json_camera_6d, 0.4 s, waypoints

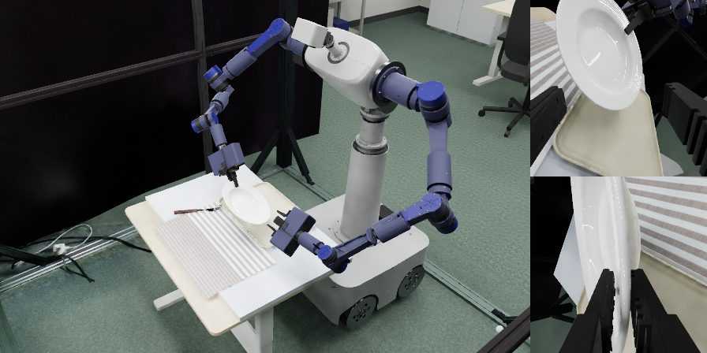R -119 32 1927, 32 94 -14, -70 33 63, 8. L 36 153 1737, -53 -29 80, 59 -81 9, 52. Camera 1302, 0 -83 -56
{"right": {"position": [-0.119, 0.032, 1.927], "rotation": [-0.636, 0.097, -0.766, -0.704, 0.334, 0.627], "gripper": 0.008}, "left": {"position": [0.036, 0.153, 1.737], "rotation": [-0.613, -0.515, -0.599, 0.585, -0.805, 0.093], "gripper": 0.052}}

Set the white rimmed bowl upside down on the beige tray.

{"right": {"position": [-0.088, -0.004, 1.917], "rotation": [-0.475, 0.056, -0.878, -0.838, 0.276, 0.471], "gripper": 0.000}, "left": {"position": [0.004, 0.119, 1.736], "rotation": [-0.664, -0.503, -0.553, 0.606, -0.796, -0.004], "gripper": 0.050}}
